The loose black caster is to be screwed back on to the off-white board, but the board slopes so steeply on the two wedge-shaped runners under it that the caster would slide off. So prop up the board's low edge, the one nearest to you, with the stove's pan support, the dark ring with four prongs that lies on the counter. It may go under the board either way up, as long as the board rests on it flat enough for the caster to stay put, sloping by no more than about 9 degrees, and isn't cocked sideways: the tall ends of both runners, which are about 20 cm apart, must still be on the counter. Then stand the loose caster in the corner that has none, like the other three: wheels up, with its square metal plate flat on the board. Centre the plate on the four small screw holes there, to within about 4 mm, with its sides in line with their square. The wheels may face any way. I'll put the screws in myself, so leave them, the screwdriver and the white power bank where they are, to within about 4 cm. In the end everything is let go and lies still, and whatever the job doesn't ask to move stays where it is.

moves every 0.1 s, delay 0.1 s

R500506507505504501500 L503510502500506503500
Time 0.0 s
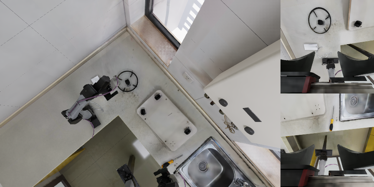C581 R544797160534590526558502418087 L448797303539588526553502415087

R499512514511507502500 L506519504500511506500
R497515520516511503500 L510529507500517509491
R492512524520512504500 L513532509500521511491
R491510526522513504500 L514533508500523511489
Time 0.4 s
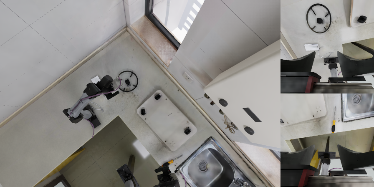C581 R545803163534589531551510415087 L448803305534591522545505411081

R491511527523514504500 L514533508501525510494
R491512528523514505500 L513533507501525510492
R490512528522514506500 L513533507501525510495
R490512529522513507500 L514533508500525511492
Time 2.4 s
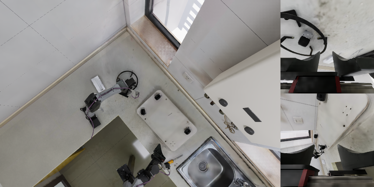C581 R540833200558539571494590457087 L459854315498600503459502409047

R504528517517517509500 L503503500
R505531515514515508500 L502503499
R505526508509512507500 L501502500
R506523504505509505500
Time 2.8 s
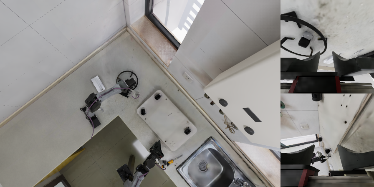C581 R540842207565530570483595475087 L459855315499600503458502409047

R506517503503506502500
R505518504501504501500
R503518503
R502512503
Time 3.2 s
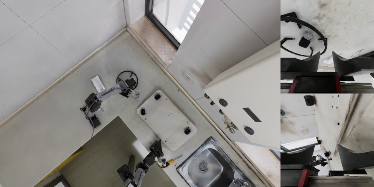C581 R541849208568530567479596479087 L459855315499600503458502409047

R501509502
R501507503
R501507503
R500509503
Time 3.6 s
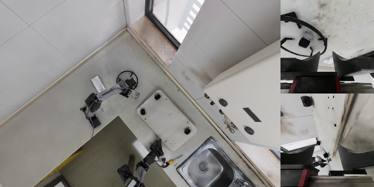C581 R542852208569530566478595479087 L459855315498600503458502409047

R501508503
R500507503
R500504502
hold
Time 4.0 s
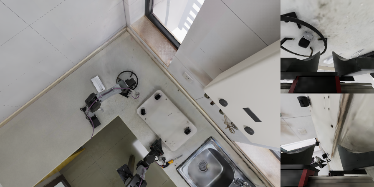C581 R542855208569530566478595479087 L459855315498600503458502409047

R500498502
R500499502
R500499502
R499499502
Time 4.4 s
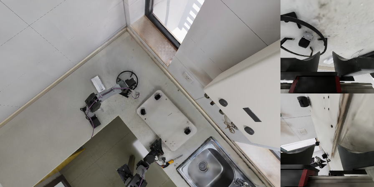C581 R543855208569530566478595479087 L459855315498600503458502409047

hold
hold
hold
hold
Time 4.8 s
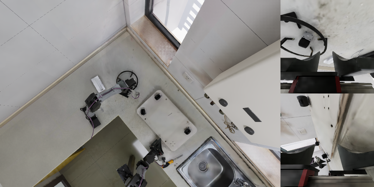C581 R542855209569530566478595479087 L459855315498600503458502409047

R503504502 L501507500
R505510504 L502514500
R507516505 L502521500
R509516507 L502524500499501501500
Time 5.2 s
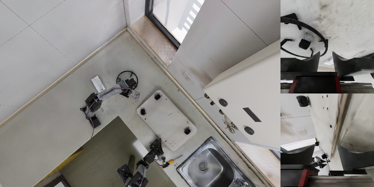C581 R543858209569530566479595479087 L460858315499600504458503409047

R509506507 L501516499
R512500509 L500513499
R513498510502500499500 L501511499
R512498509 L501509499
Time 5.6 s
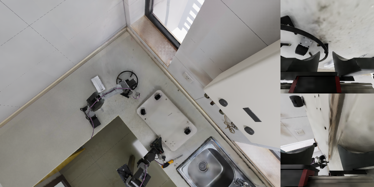C581 R544862211569531566478595479087 L460864316499600503458502409047

R511498509 L500510498
R511498509 L501509499
R512498509 L501509499
R510499506 L500506498
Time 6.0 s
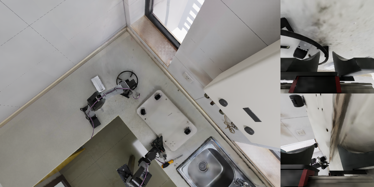C581 R546861213569529566479596480087 L460867316499600503458502410047

R510499506 L500503498
R511500506501499500500
R512499507
R511499505
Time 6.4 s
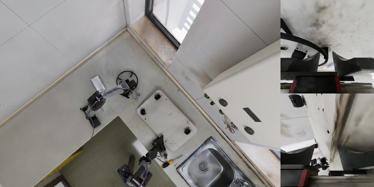C581 R548861215569529566479596480087 L460868315498600503458502409047

R508499504
R507499502
R507499502
R506499501
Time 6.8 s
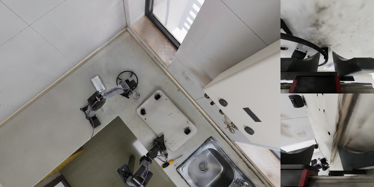C581 R549861216569528566479596480087 L460868315498600503457502410047

R506500501
R504500501
R502500501
hold
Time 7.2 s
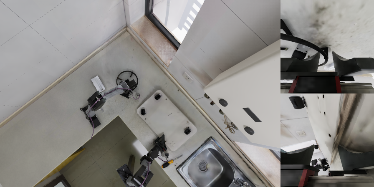C581 R550861216569528566479596481087 L460868315498600503457502410047

L500500500500500500460
L500500500500500500460
L500500500500500500473
L500499500500500500487
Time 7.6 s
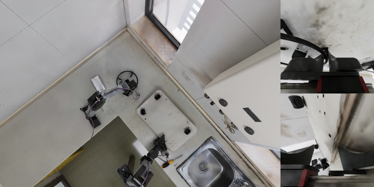C581 R550861216569529567479596481087 L460868315498600503457502410014

L500500500500500500487
L500500500500500500487
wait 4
R500495500503501496500 L500492500
R499490499507500492500 L500484500
R499485499509500490500 L502475501
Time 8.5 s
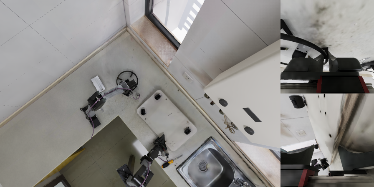C581 R550861216569526567482597482087 L460868315498600503457502410014

R498479499510501491500 L503467502
R499474500509501493500 L506462503502500497490
R500468501509501493500 L508457505503500495490
R501460501509501492500 L510457507504500493490
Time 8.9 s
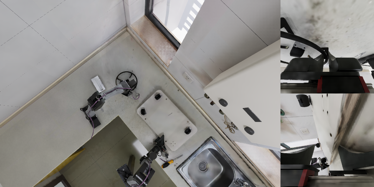C581 R550859216570518569488598486087 L458864314493600499457496410014

R501452501510501491500 L512456509506500492490
R501449501511501490500 L513460512508500492490
R501446502511501490500 L513464514509499492490
R502443503513501489500 L511468514510499492490
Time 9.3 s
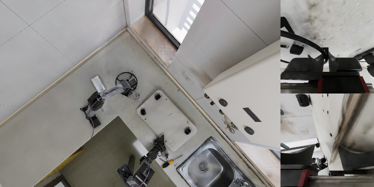C581 R550860216570520569487598485088 L458860312492600495457492410014

R503440503514501489500 L510470513509499492490
R503441503514501489500 L509470513509499492490
R503441503514501489500 L509470513509499493490
R503443503515501489500 L508472512509499493490
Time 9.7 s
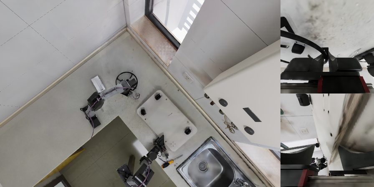C581 R550859216570520569488598484088 L459858312494600496456493410014

R503444503515501490500 L506479510507499495490
R503445503514501490500 L501489506504500498490
R503445503514501490500 L500499504
R503448503514501491500 L498503501
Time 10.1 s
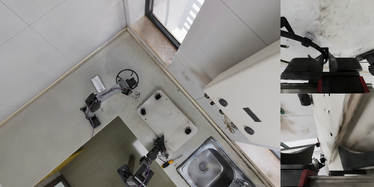C581 R550857216570518569490598485088 L461851315500600502456502410014

R502457503512501493500 L499503501
R501472503508500496500 L499503500
R500487503504499499500 L499503500
R500498502 L499503500
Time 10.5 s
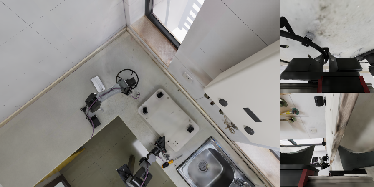C581 R551845216573505569497600495088 L461851315500600503456502410014

R500499502 L499503500
R500499502 L500503499
R500499502 L500503499
R500499502 L500503499
R501499502 L493503490
R501499501 L487503480500502500490
L478503468501503500490
R501499502 L474497461502504499490
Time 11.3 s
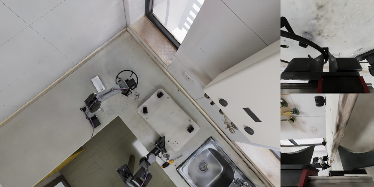C581 R551845216573505569497600496088 L458854312498600502455501411014

R501499502 L475492460503503497490
R501499502 L482493473503501498490
R501499502 L481497474502500499490
R500499502 L478502470502501500490
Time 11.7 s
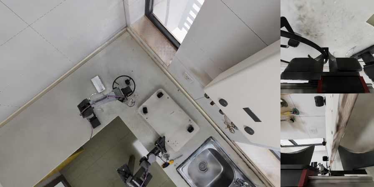C581 R551845216573505569497600496088 L452852301500600504450504414014

R500499501 L472503462501502500490
L480500470
L483501471502501498490
L483504467502502499490
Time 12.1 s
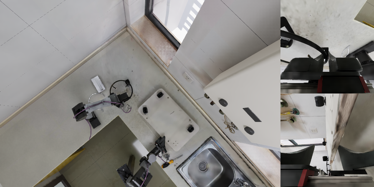C581 R551845216573505569497600496088 L446851291501600505446505416014

L478506459501503500490
L483505469
L486506469501502500490
L487508465501504500490
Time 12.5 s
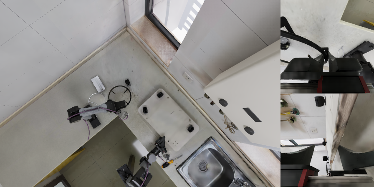C581 R551845216573505569497600496088 L442852280503600507441507420014

L485510458501505501490
L488509469500502501490
L491510470500502501490
L493512467501504501490
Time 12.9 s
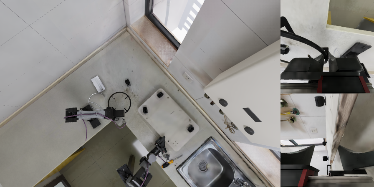C581 R551845216573505569497600496088 L440853268504600507433507426014

L493513460501507501490
L492511470501504501490
L494512472501503501490
L496514469501505502490
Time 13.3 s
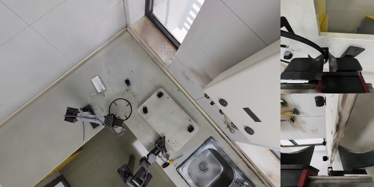C581 R551845216572505569497600496088 L440855256506600506426508434014

L497516463501508503490
L495515474502505504490
L504513475502506503490
L513512473502509501490
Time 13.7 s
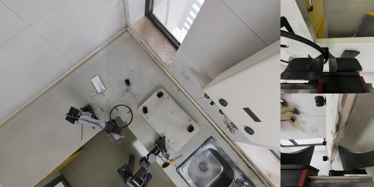C581 R551845216572505569497600496088 L440858246505600506419508442014

L518510471501511500490
L524508473501514499490
L529507475501517500490
L527508480501516500490
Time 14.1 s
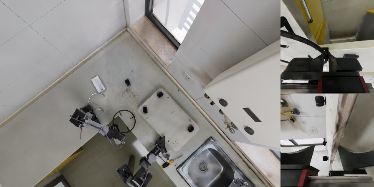C581 R551845216572505569497600496088 L446861237506600505412508452014

L529508482501518500490
L532508482501520500490
L529507483501518500490
L532508484501519500490
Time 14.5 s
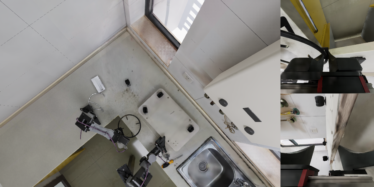C581 R551845216572505569497600496088 L456863231507600504406508467014

L535507485501519500490
L529507488501516501490
L530507493501515501490
L531507496501513501490
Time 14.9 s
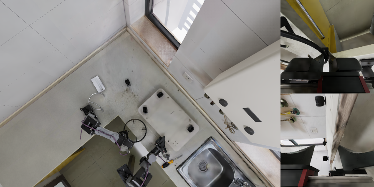C581 R551845216572505569497600496088 L467864226508600504402509483014

L526507498500510501490
L524506502500508501490
L522506503500507501490
L522506502499506501490
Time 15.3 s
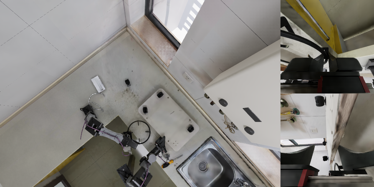C581 R551845216572505569497600496088 L475865226508600503401509493014

L519506503499505501490
L515506503499503501490
L513506503
L510506502
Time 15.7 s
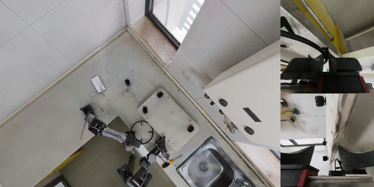C581 R551845216572505569497600496088 L481866227509600503400509496014

L509505502
L509505503
L509506503
L510506503
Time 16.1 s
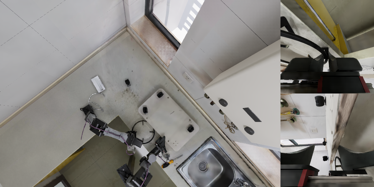C581 R551845216572505569497600496088 L483867227509600503400509497014

L507506502
L505505501
L503504501
L502504500
